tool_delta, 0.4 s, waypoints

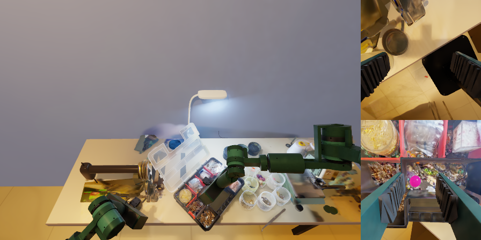R 121 794 324, -19 97 18, 71 0 71, 38. L -187 782 231, 13 97 21, 86 0 -51, 80. Base. Camera 899, 0 71 71, 100 1 0

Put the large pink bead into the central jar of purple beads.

R497500514500500500499 L500500500 B500500500
